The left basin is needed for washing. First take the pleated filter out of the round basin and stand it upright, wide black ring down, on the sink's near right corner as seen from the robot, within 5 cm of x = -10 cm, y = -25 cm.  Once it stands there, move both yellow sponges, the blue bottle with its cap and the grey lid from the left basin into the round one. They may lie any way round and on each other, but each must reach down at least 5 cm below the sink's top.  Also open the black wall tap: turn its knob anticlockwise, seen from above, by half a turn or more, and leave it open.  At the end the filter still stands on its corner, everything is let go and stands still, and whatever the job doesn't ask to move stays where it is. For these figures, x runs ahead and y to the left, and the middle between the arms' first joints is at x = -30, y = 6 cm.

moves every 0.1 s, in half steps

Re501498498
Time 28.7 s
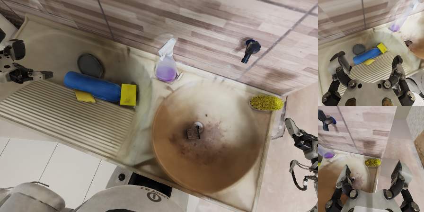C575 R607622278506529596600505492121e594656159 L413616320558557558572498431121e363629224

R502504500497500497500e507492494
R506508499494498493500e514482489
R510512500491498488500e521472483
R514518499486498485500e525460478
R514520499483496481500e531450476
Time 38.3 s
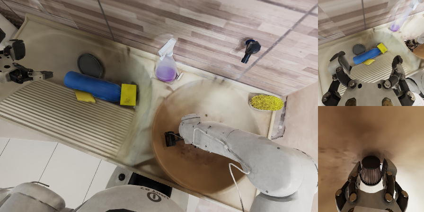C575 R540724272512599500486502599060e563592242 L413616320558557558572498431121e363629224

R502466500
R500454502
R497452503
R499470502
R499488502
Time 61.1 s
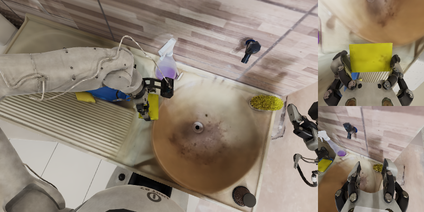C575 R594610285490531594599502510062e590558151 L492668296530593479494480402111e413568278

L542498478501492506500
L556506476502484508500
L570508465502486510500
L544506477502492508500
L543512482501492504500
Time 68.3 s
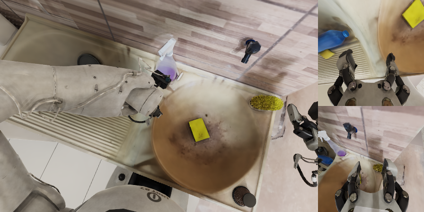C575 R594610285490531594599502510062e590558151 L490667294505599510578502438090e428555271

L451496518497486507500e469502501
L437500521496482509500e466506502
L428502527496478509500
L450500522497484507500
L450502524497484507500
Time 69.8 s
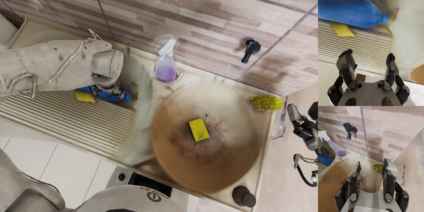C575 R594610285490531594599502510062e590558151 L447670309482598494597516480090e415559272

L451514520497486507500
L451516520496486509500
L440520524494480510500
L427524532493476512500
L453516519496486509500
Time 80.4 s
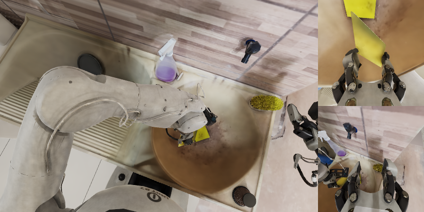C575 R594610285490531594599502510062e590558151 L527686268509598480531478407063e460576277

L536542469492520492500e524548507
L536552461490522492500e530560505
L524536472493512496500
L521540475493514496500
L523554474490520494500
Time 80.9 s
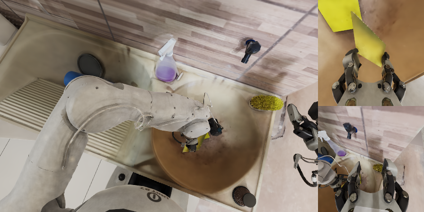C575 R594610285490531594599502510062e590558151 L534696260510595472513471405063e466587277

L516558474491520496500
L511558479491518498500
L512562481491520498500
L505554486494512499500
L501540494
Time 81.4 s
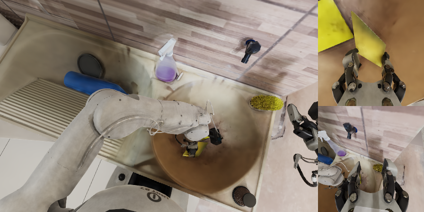C575 R594610285490531594599502510062e590558151 L537709255507593464499464407063e472600275

L500520502
L500508500
L500500502500500500517
L500500502500500500517
L500500502500500500512
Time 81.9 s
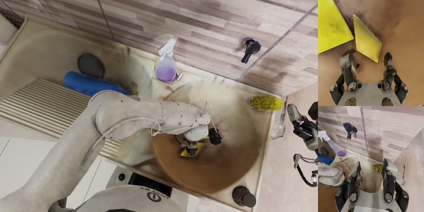C575 R594610285490531594599502510062e590558151 L537712255507593464499464407076e473602275

hold
hold
hold
hold
L497482507
L495462515
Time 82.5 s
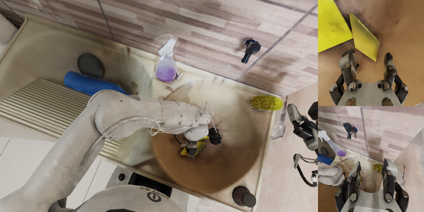C575 R594610285490531594599502510062e590558151 L536710256507593464499464407078e472600275

L495440522
L491430523e479442507
L485418522e471432509
L479410525
L484420520
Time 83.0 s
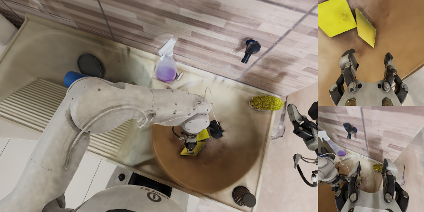C575 R594610285490531594599502510062e590558151 L532692261507593464499464407078e466587277

L487432515
L494462508
L501484504
L501496498
hold
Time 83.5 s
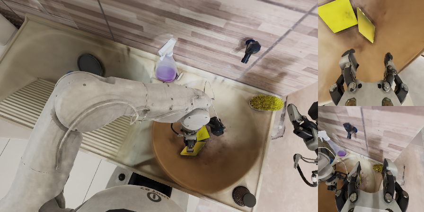C575 R594610285490531594599502510062e590558151 L531686263507593464499464407078e463582277

hold
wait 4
L479486517506504501508
L459472536513506501508
L469478532511504502506
L466480531511504502512
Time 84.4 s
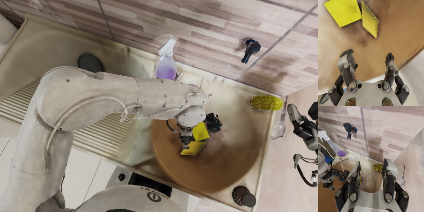C575 R594610285490531594599502510062e590558151 L526681267506595470496470405088e458576277

L455478535513506503511
L448470547515506503507
L466480531508504500500
L464484529506504501509
L451484536509506502509
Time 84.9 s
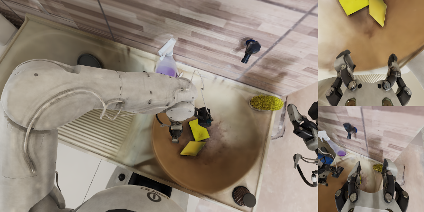C575 R594610285490531594599502510062e590558151 L517676275503597477492477403099e451569277

L443478546511506502505
L464486529506504501500e464488504
L461492528506504499505e460494505
L448492533504506499505
L438488541504506501500
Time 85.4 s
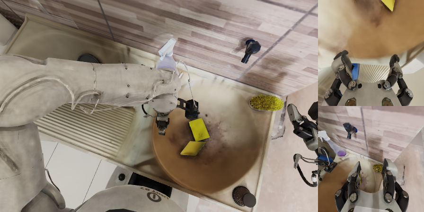C575 R594610285490531594599502510062e590558151 L503672285502599483486484402109e439565278

L461492528
L460496524502504500500
L446498531501506498500
L434500540501506498500
L458500524
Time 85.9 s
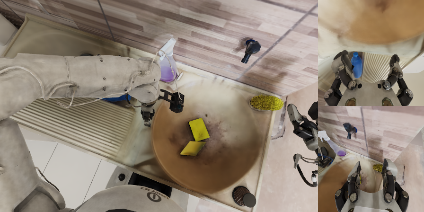C575 R594610285490531594599502510062e590558151 L491670292502599485481486403109e428564278

L460502522500502500500
L447504529500506498500
L433506538498506499500e439518504
L458504522e460516503
L460508524500502498500
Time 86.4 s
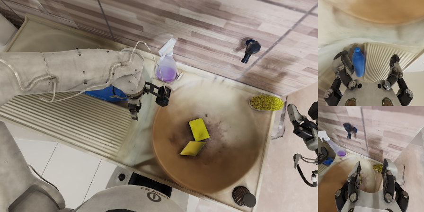C575 R594610285490531594599502510062e590558151 L479671299502599484476485404109e418566278

L448512531
L435516536500502500500
L458510522
L462514523502502500500
L450520532506504499500
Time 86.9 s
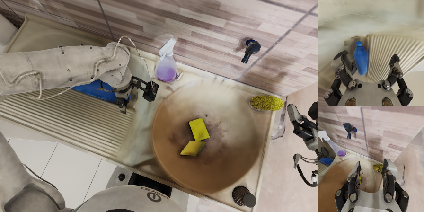C575 R594610285490531594599502510062e590558151 L468674306502599486472488405109e410569278

L437526538506502501500
L461518519
L464522521504498501500e471524501
L454530531508500500500e465530498
L444536534508500500500
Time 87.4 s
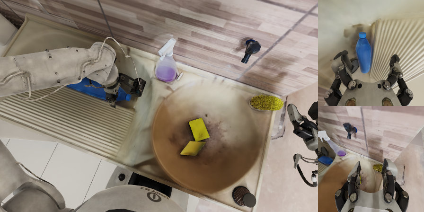C575 R594610285490531594599502510062e590558151 L456679314502600493471494405109e401575277

L465522518
L464526521504498501500
L456534531511500502500
L445542536511498502500
L465528518
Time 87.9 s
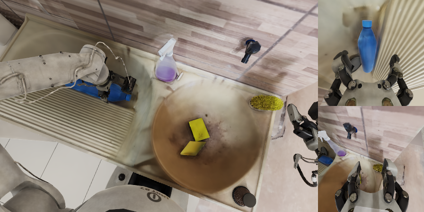C575 R594610285490531594599502510062e590558151 L446686321501600500470501404109e395580276

L462524521502500501500
L454524530
L448524531499500502500
L460518522
L469520518497500503500
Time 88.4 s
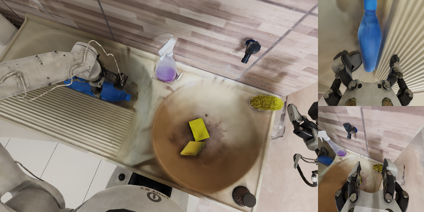C575 R594610285490531594599502510062e590558151 L437690328500600501470501405109e393583276

L474524512495502503500e517502510
L478522511494502501500e522500513
L480518509495502503500
L481516509
L487512505496502501500
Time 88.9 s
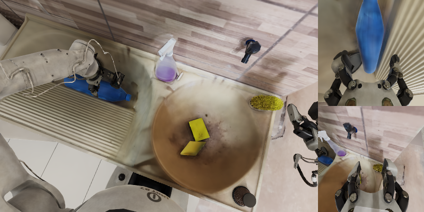C575 R594610285490531594599502510062e590558151 L432695330499600497469497405109e396585278

L490510502
L493508506e523492509
L493508504498500500500e527488510
L487506507497502505500
L489508505
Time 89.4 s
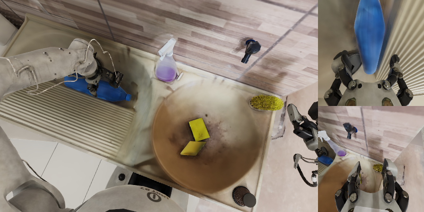C575 R594610285490531594599502510062e590558151 L430697331499600495468494406109e400584280

L494506501
hold
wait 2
L499520502490500502500
L499540504481502507500
L501554506478502509500
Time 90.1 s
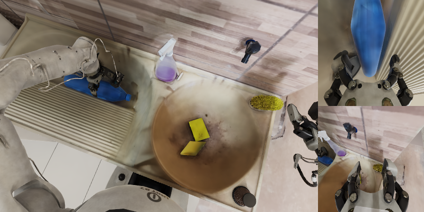C575 R594610285490531594599502510062e590558151 L430702332496599485467485407109e408589283

L503558503475500508500e666534541
L490556500480500511500e671542527
L476550502485504516500e653568511
L476536502493504512495
L479526499498502509495
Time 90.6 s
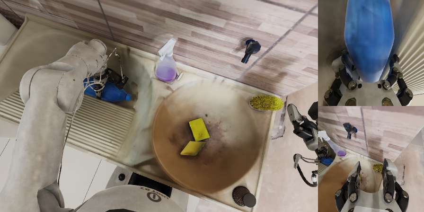C575 R594610285490531594599502510062e590558151 L430714331492595471468470410107e437599288

L491518498
L497516495
L498510499e514506499
Le514504499
L498504499500502500471
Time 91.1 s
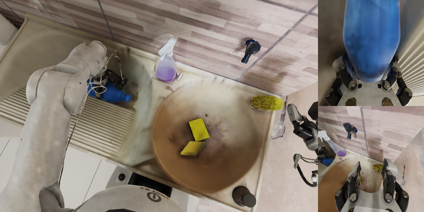C575 R594610285490531594599502510062e590558151 L429716330491595471469470410102e438602288

L500504498500502500471
L500502498500500500477
L500502498500500500478
L500502498500500500478
hold
L501484504
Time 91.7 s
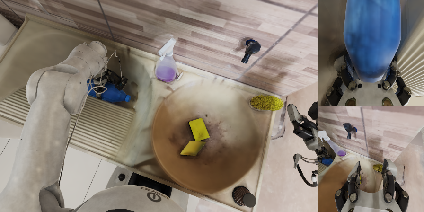C575 R594610285490531594599502510062e590558151 L429716330491595471468470410098e438600288

L502468508504500499490
L505454511510500498490
L503448514516500496490
L502450508517500494490
L499452504519500493490
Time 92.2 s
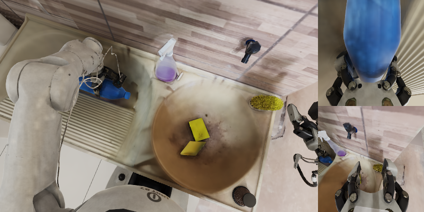C575 R594610285490531594599502510062e590558151 L430707332494598480467479408098e439589287

L499456502518500496490e510434481
L499458502516498496490e510442481
L498474500510500498490
L496488501
L498496500
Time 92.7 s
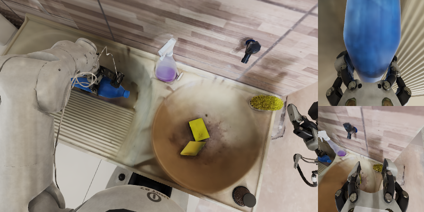C575 R594610285490531594599502510062e590558151 L430700332497600491467490406098e439578284

L497496503
L497496503
L497496505
hold
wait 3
L519478485502504500490
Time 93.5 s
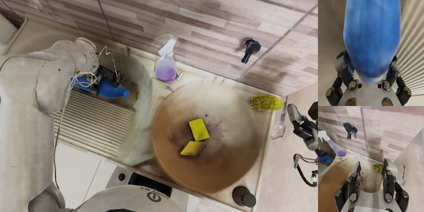C575 R594610285490531594599502510062e590558151 L430699332497600491466491406098e440576283

L538456470503508497490
L558432459505512495490
L567422451505514495490
L572418448505516495490
L570418448504516493490e501418436
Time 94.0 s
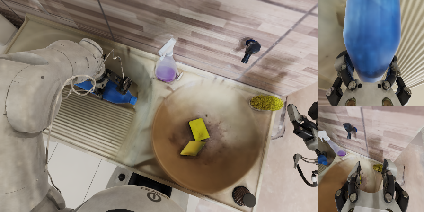C575 R594610285490531594599502510062e590558151 L444682321500600495456495410098e445559271

L571420446504518493490e490424432
L575420445504518491490
L574424441504522491490
L574428439504524489490
L577432434501526487490
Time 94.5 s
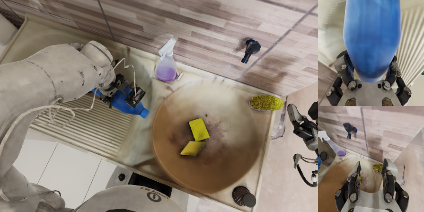C575 R594610285490531594599502510062e590558151 L462663307507600497440502420098e444543254

L577434434501528487490e469460439
L567446443499528488490e465470455
L558456451499524488490
L552462453497522488490
L535476467498514492490
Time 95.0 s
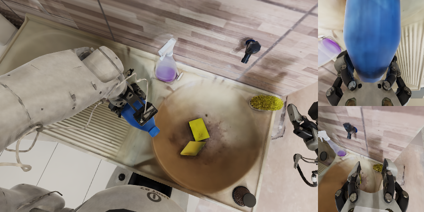C575 R594610285490531594599502510062e590558151 L476652295515599494426507434098e439537244

L535478467498516492490
L543474457498522490490
L551470453497524488490
L551472453495524487490
L552472449495526487490
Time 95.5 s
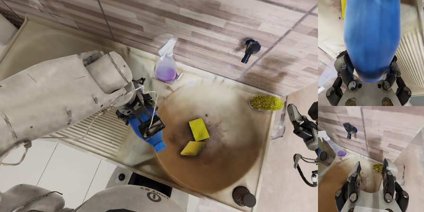C575 R594610285490531594599502510062e590558151 L488645284522597487415513449098e435535241

L547474454497524488490
L549476455497524488490
L552478453497526486490
L548482460497524488490
L553492463497524488490
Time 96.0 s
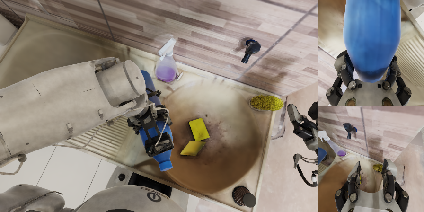C575 R594610285490531594599502510062e590558151 L498640274527594481408519466098e433535240

L563502462499526486490
L552504467499522488490e505512530
L549516474500522490490e511516538
L560528477501524485490
L560532477501522487490
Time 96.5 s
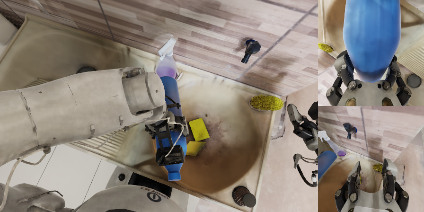C575 R594610285490531594599502510062e590558151 L512643267533591475406530486098e437538247

L556540485502520489490
L555546491504520489490
L555552491504518489490
L537534493501512494490
L535536494501510494490e524530533
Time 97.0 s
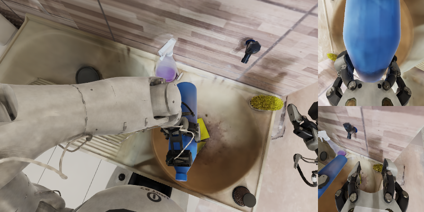C575 R594610285490531594599502510062e590558151 L524653264536589472407538501098e447544255

L545546498504514491490e532538538
L552556492504516491490
L535538494501510494490
L530540495501508496490
L536552498505510495490
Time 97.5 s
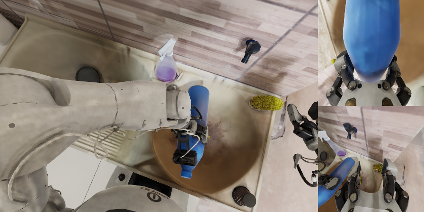C575 R594610285490531594599502510062e590558151 L535665264539588472411544514098e456554262

L538564495505510497490
L534568496505508497490
L531570499506506499490e532558529
L524568498504504501490e525558529
L525564494504502499490
